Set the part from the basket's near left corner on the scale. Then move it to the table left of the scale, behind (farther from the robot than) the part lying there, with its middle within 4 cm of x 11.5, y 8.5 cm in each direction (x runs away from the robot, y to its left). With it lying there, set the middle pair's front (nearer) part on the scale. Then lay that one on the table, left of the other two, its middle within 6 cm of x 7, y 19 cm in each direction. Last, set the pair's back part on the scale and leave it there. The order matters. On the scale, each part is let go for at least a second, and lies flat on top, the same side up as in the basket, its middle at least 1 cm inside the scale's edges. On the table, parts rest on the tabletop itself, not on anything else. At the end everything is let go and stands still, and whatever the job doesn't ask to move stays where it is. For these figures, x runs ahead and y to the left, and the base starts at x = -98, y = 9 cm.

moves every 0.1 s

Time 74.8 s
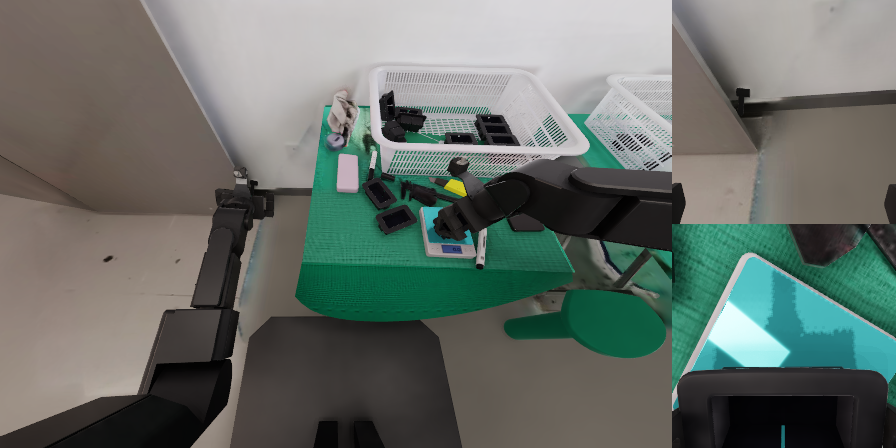C560 R569600311490597520589500546088e637524271 L439623349490554584599517502099e435601232

R500500500500500500495
R499499499500500501495
R500499499500500500495
R500499499500500500495
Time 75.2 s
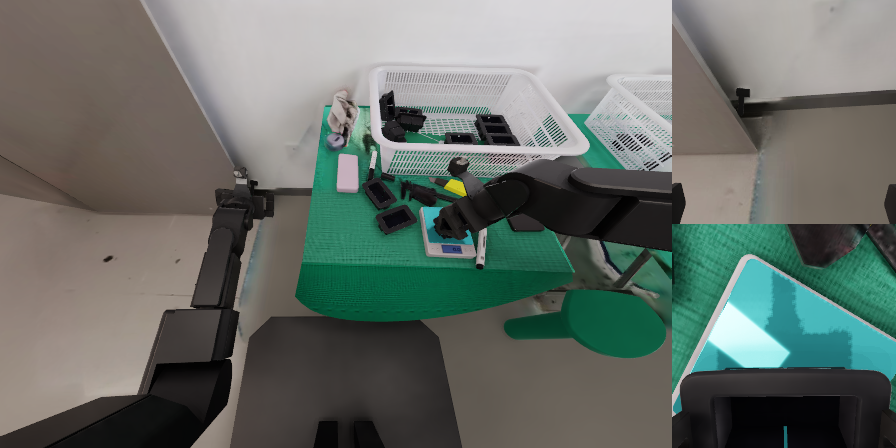C560 R569600311490597520589500546081e637524271 L439623349490554584599517502099e435601232

R499499499500500501495
R500499499500500500495
R500499499500500500495
R500495499500500500508
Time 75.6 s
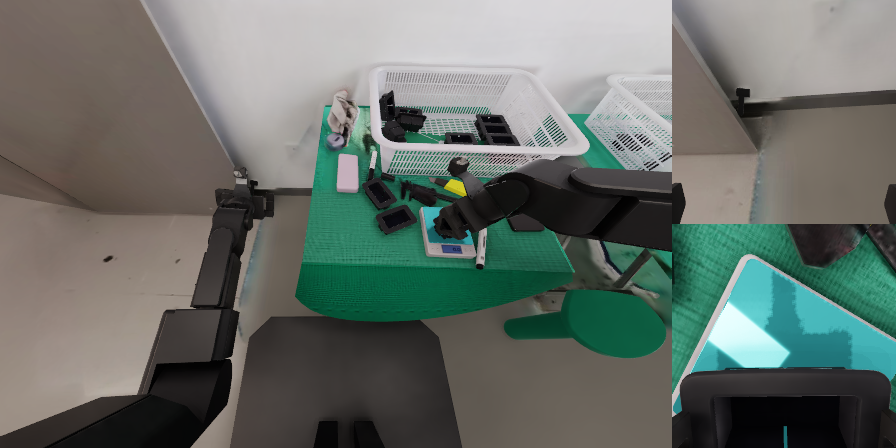C560 R569600311490597520589500546081e637524271 L439623349490554584599517502099e435601232

R500490499
R500482500
R500476501
R499471504
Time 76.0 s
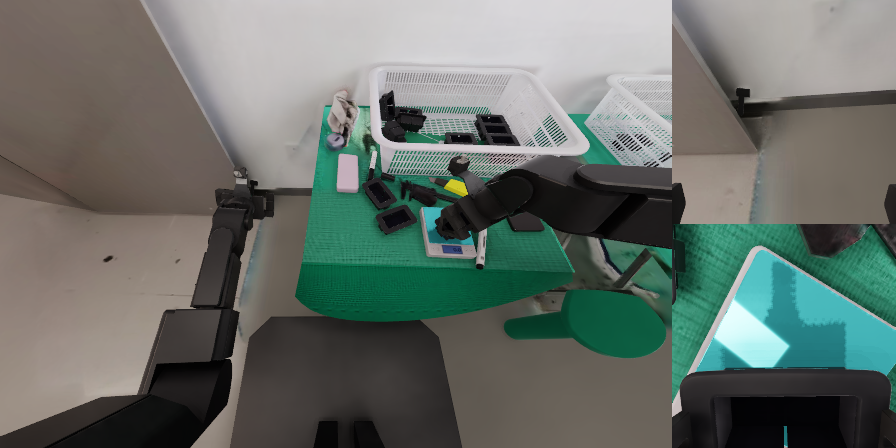C560 R568597310491598518588499547081e637522271 L439623349490554584599517502099e435601232

R500470504
R502478503
R504487503
R505492501
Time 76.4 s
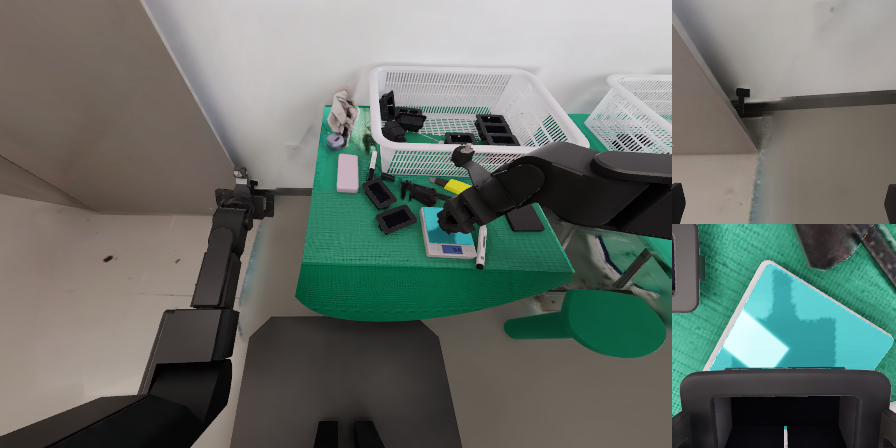C560 R567592310491598519588499548081e637520271 L439623349490554584599517502099e435601232

R504492501
R504492501
R504492501
R504492501
R504492501
R504494502
R502497502
